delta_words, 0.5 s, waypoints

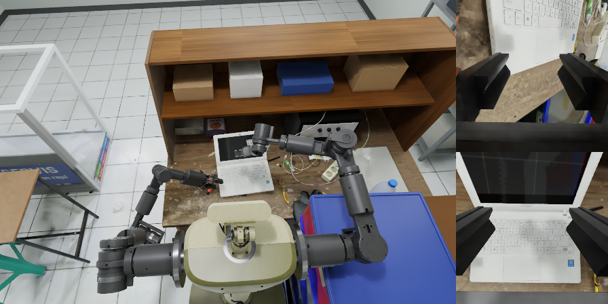R 80 1109 745, -7 85 52, 99 -1 14, 66. L -79 1249 637, 76 64 12, 63 -77 10, 48. Camera 1349, -2 83 56, 100 2 0

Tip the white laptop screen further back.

R left 2 up 21 near 60 tipnear 7 cw 1 tipright 1 open 11 L left 1 up 2 tipaway 0 open 1
